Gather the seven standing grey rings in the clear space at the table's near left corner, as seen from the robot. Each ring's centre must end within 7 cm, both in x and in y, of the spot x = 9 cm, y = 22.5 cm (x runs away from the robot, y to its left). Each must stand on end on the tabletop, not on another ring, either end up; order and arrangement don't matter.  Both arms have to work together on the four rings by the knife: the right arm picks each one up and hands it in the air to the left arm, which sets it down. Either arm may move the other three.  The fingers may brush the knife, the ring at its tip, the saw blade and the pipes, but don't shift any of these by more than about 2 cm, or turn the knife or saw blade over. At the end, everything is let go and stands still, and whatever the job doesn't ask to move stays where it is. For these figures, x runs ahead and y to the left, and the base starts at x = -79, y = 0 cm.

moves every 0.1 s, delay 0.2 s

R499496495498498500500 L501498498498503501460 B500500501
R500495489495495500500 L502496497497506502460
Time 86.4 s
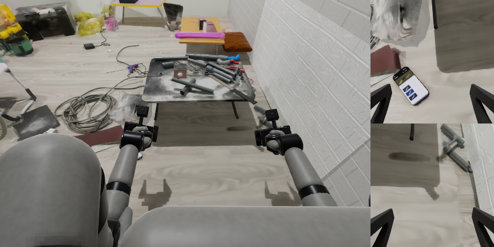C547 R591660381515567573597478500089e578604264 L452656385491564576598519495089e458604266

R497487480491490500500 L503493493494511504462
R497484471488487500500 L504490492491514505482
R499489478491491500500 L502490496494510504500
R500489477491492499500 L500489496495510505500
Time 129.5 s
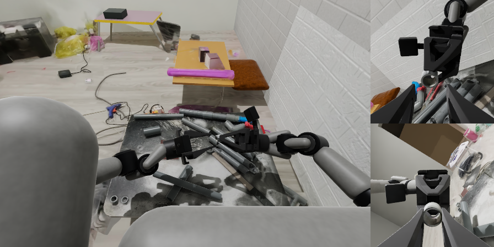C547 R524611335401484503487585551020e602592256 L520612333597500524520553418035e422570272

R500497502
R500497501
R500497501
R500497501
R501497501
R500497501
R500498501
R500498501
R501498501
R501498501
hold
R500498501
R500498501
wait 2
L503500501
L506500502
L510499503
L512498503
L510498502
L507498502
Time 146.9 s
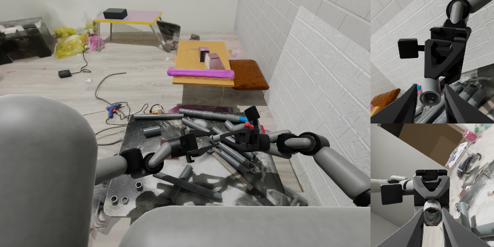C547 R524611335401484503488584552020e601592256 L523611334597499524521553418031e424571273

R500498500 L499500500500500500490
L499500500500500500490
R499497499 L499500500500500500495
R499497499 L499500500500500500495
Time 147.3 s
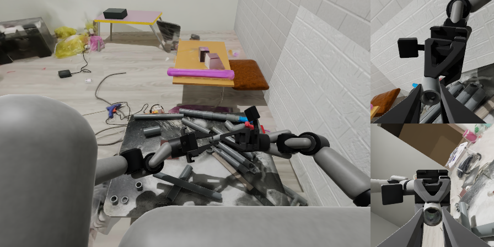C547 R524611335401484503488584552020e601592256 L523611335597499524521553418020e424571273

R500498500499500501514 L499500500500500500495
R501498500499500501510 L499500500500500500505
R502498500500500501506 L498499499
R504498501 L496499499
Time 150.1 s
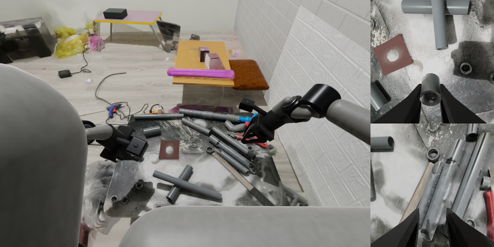C547 R549629346445583503541523588030e612566269 L462625327542591507460525412020e412526259

R510502507507486489500 L471516495498501516500
R512503508506487490500 L471522495497501516500
R511503506503491493500 L479519496497501512500
R509503505502491495500 L484523496498501509500
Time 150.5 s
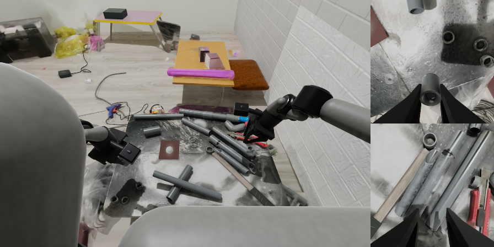C547 R552631348461592504523506597030e612561272 L448630326517598504453512413020e412526259

R510504506502488495500 L483530494498500510500
R509504504501491496500 L487526494497500508500
R509504505500491498500 L496524495497500503500e498519505
R509505506500487500500 L499526499e498521505
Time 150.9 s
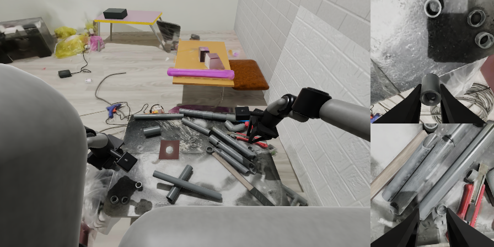C547 R556633350467595502509501600030e612559273 L440638326503600502451503413020e412530262

R512508507500486499500 L499528495
R512508507500487499500 L501525493
R508509507500489500500 L501515499
R506511506500492500500 L500510500
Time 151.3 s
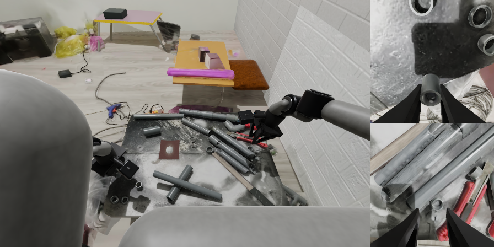C547 R559636351468595497494501600030e611559274 L439647325501600500451500413020e412536264

R502508503500496500500 L500506501
R500507501 L500503501
R500508501
R501509500
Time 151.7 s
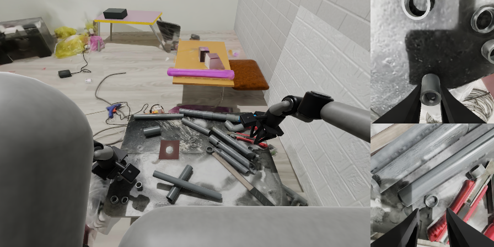C547 R562640353469595495482500598030e610562276 L439651324501600499450500413020e412539265

R500506501
R500506502
R501507502
R500507501
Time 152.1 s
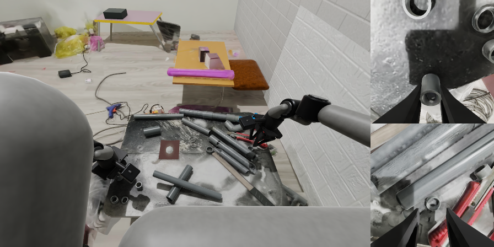C547 R562643353469595494481500598030e609563276 L439651325501600499451500413020e412539265

R500504502
R500503502
R501501502
hold
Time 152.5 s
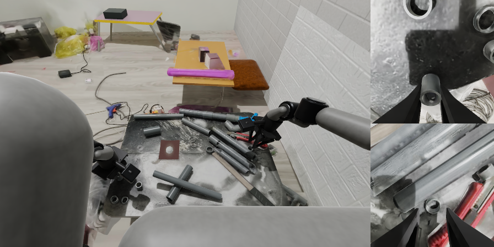C547 R562645353469595494481500598030e608565276 L439651325501600500451500413020e412539265

R501499502
R501499502
R501499502
R501499502
R501499502
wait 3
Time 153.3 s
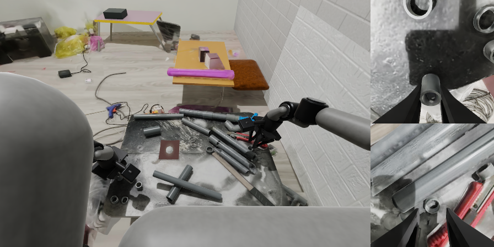C547 R562645353469595494481500598030e608565276 L439651325501600500451500413020e412539265

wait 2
R500503500 L500501500
R500505500 L500502500
R499511499 L500501500500500501514
R499515499 L500500500500500501511
R498515498 L500490500500500500507
R498513499 L500481499
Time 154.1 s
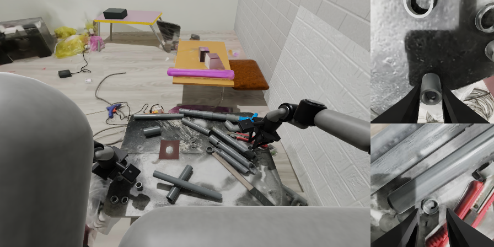C547 R562647354469595495482500598030e607566277 L439652325501600500451500413024e412540265

R499508500 L502469499
R499505500 L498461500
R499502500 L498466500500500499500
R499501500500500500495 L507470499500500493500
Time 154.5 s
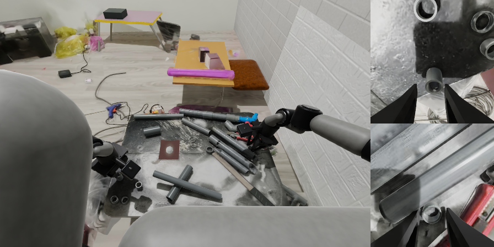C547 R562653353469595494482500598030e606569277 L441644326501600501451502413031e412535263

R500501499500500500495 L516469498500499488500
R500501499500500500490 L513477501501499491500
R500501499499500500490 L516483506503499489500
R500500499499500500490 L527487504503499484500
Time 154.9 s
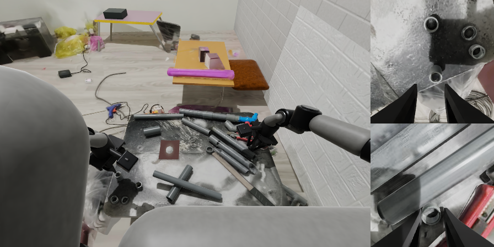C547 R562653354469595494482500598026e605569277 L444635324510600500452505412031e411528260

R500500499499500500490 L532486504503499481500
R500500499500500500495 L530488503503498481500
R500496499500500500495 L530491502503498480500
R501491499499500500495 L530491502502498480500
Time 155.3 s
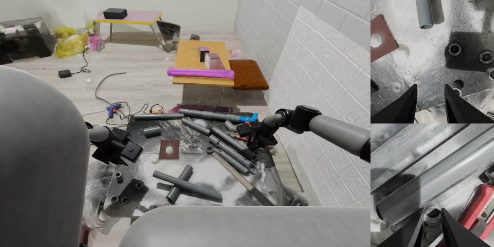C547 R562653354469595495482500598020e605569277 L454628327530595505455518413031e411527259

R501480499499500500505 L531491502502498481500
R500471498 L532490503503498481500
R498468499500505499500 L535490503503499480505
R496473496499509499500 L534490503502499480505
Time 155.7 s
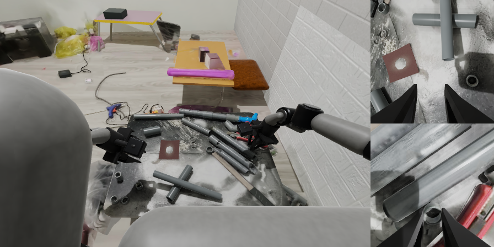C547 R562649353469595494481500598020e607568276 L467624327556582510466534412031e411530260

R492482491499511500500 L534489503502498479500
R490486491499513500500 L534489503503498479500
R488489490499514500500 L533490503503499480500
R487490490499514501500 L533489503503499480500
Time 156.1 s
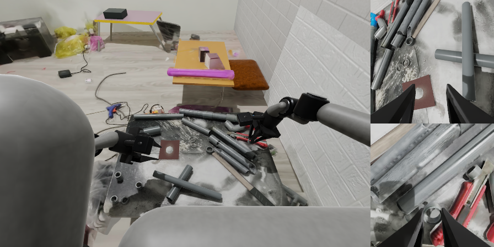C547 R559639353469595499494499600020e610562275 L480621329576563515480545413035e411536262

R487490490497515503500 L534488504503498479500
R487491489494515504500 L534488503502498479500
R488492490493515507500 L533489503502499480500
R486490492492515510500 L532488503503499480500
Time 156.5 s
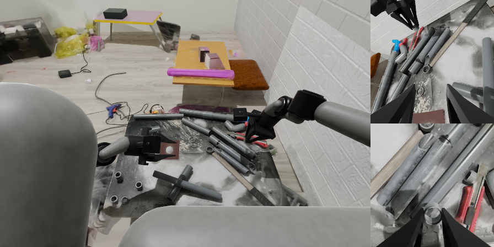C547 R554635350467594503515502599020e611562274 L493617330590540519495552415035e412546265

R485492490491514511500 L530489503503498482500
R485493489491513512500 L528490502502499483500
R485493490491512514500 L525492502502500486500e510532501
R486493490491511515500 L524493503502499488500e511530500
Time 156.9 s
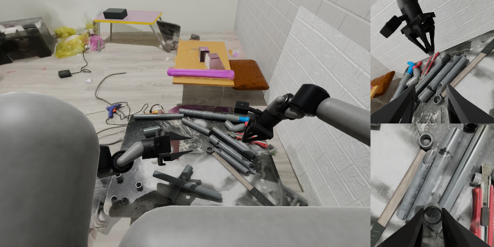C547 R550631348455589502534515593020e611565273 L505613331596515523511554416035e415558268

R486494488490510516500 L523495501501500492500
R485494488490509516500 L522495501501501494500
R485493488491507517500 L517497503
R483492488491506518500 L514500504
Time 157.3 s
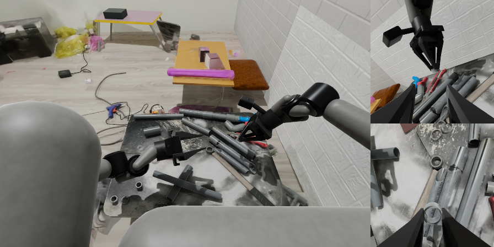C547 R546627346437578502543533584020e611571269 L514611332597501523519553417035e419569269

R483492488491504518500 L510500504
R483491489492503519500 L507499503
R484489490492502520500 L503499501
R485491489491502520500 L502499501
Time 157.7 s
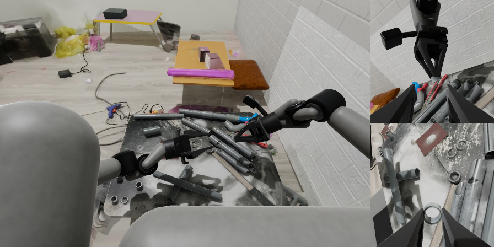C547 R541624344423564501541549577020e610576266 L519611333597499523520553418035e422572270

R484490489491501520500 L501499500
R485489490492501520500
R486489491492502520500
R485489491492502520500
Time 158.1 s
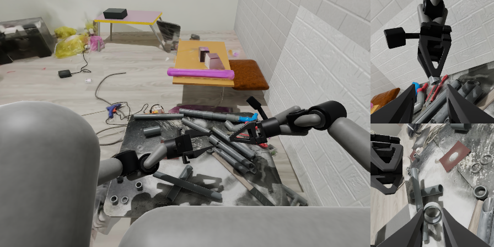C547 R535620340407538498526567569020e607583262 L520611333597499523520553418035e422572270

R485489491492502520500
R486488492492502519500
R491491494495501512500
R493492495496500511500
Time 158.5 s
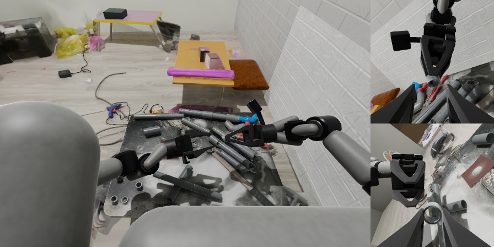C547 R529616338401512500510579561020e604588259 L520611333597499523520553418035e422572270

R493491496496501511500
R493492496496501511500
R493494495496500510500
R494493496496500510500
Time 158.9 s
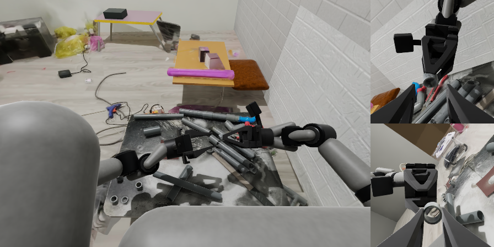C547 R527613337400498501499582557020e601592257 L520611333597499523520553418035e422572270

R493492495496501510500
R494494495497501509500
R496496496498500505500
R499496499499500503500
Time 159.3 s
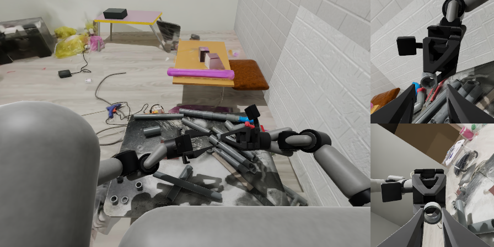C547 R525612335401487503490584553020e599595255 L520611333597499523520553418035e422572270

R499496499
R500496499
R500497499
R499497499
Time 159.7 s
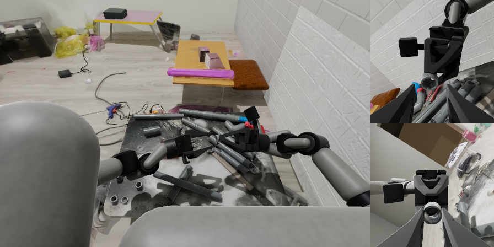C547 R524611335401484504489585552020e598596254 L520611333597499523520553418035e422572270

R499497498
R499497498
R499497498
R499497498
R499497498
R499498498
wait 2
L502500501
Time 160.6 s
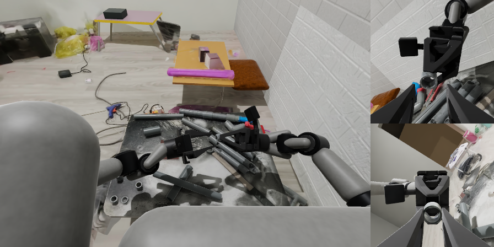C547 R524611335401484504488585552020e598596254 L520611333597499523520553418035e422572270

L505500502
L509500503
L512499504
L509499504
L505500503
L502501501500500501495
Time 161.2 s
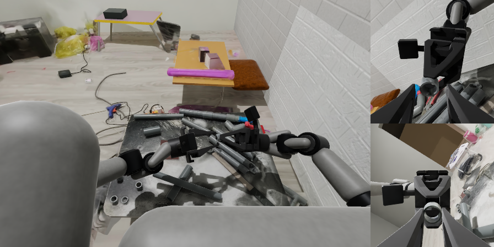C547 R524611335401483504488585552020e598596254 L523611334597499524521553418035e423574271

L501500501500500501495
L501500501500500501490
L501500501500500500490
L500500500500500500490
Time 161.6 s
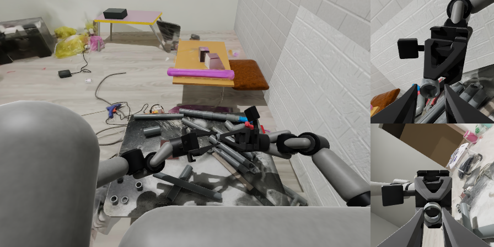C547 R524611335401483504488585552020e598596254 L524611335597499524521553418030e424574271

L501499500500500500490
L501499500500501500490
L500500500500500500495
L501498499500501500495
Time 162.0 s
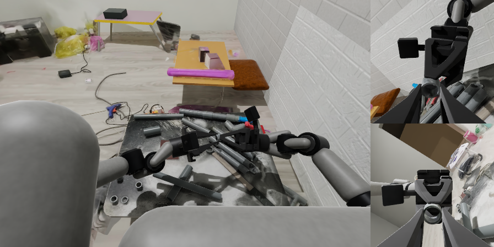C547 R524611335402483504488585552020e598596254 L524611335597500524521553418020e424574271

R501500501500499500514 L501499500500500500495
R501500501500500500510 L501499500500500500505
R503501501500500500506 L498500499
R505501502 L495501499
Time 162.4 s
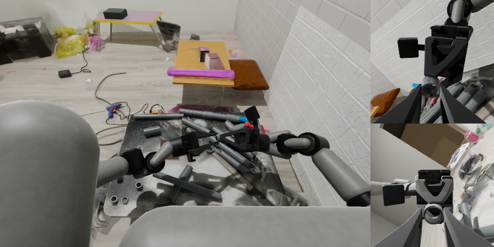C547 R524610335402482503487585552027e598596254 L524611335597500524521553418020e424574271

R510502503501500498500 L491500497
R514502504501500497500 L487499496500501501500
R518504507503502491500 L478502494498501508500
R519506507505502486500 L473503493498502513500
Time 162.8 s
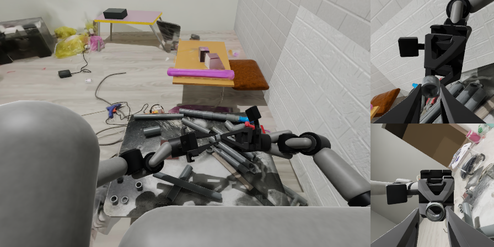C547 R525610335402481503486584551030e598595255 L523611335597500524521553418020e424574271

R520508506507502482500 L467505494497502518500
R519508506508502480500 L464508494497501520500
R520509507508503479500 L464507491497501520500
R520509506508503479500 L464508492497502521500
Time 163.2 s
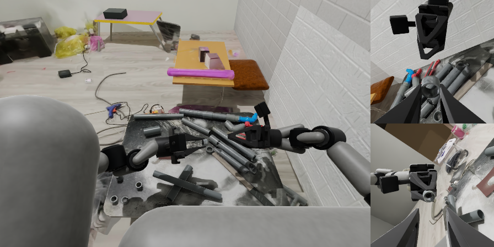C547 R532612337400496505499583556030e603591254 L514613332596516522510554416020e417563269

R520509505507502479500 L464508491496502521500
R521510505507502479500 L464507492497501520500
R521510506507503480500 L465507491497502520500
R521509506508503480500 L464508491497502521500
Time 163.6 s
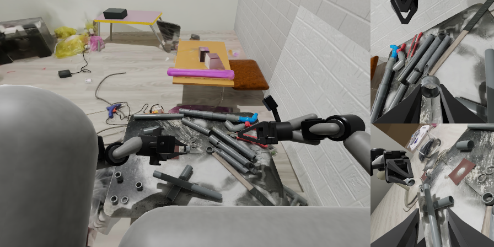C547 R541614340404525510526572565030e609585254 L498617328587546518491550414020e412545265

R521511504507502479500 L464507492497502521500
R521510505507502479500 L464507491497502520500
R522508507508503479500 L464506491497502520500
R522508506508503480500 L465507490497502521500
